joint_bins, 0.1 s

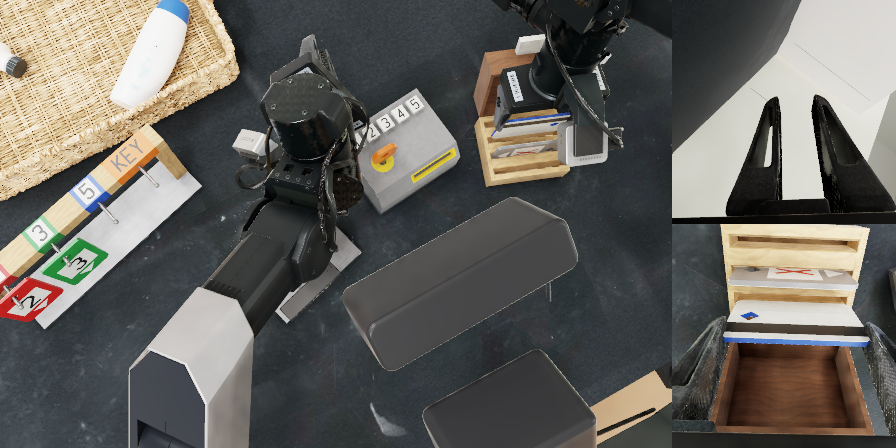R joints 10 101 -104 76 1 -150, 327 -272 92, -15 7 -99, 37 93 1, 86. L joints -50 119 -105 -15 32 -110, 493 -66 172, 84 -37 -40, 52 35 77, 23. Camera 199 76 817, 18 -10 -98, -49 -87 0

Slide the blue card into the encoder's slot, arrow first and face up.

128 128 128 128 128 128 123 128 128 128 128 128 128 64
